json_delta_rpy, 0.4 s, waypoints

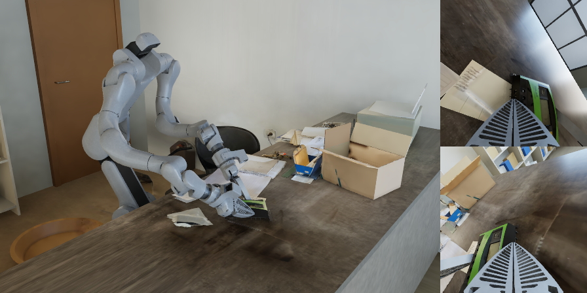R 599 -269 48, 54 61 -58, 33 -79 -52, 0. L 552 -146 45, 64 -30 -70, 33 -72 61, 0. Camera 987 -1664 856, -33 88 -34, 94 35 0

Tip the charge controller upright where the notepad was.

{"right": {"position": {"x": 15.9, "y": -37.2, "z": -4.7}, "rotation": {"roll": 1.3, "pitch": 0.0, "yaw": 0.2}}, "left": {"position": {"x": 16.5, "y": -42.5, "z": 0.6}, "rotation": {"roll": -1.0, "pitch": -0.8, "yaw": -1.0}}}
